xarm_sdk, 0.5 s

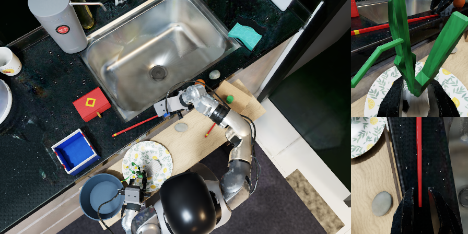R 353 -41 24, 13 57 -81, 97 10 22, 18. L 170 121 1, 88 -44 -16, -45 -89 0, 26. Camera 4 45 1070, 29 -10 -95, -33 -95 0
right.set_servo_cartesian([353.0, -41.4, 24.5, 164.6, -32.9, 104.5])
right.set_gripper_position(192)
left.set_servo_cartesian([170.0, 121.1, 1.2, 178.8, -81.0, -25.4])
left.set_gripper_position(283)

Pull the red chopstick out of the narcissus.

right.set_servo_cartesian([353.0, -41.4, 24.5, 164.5, -32.9, 104.7])
right.set_gripper_position(195)
left.set_servo_cartesian([161.6, 119.1, -4.8, 180.7, -81.6, -26.5])
left.set_gripper_position(0)
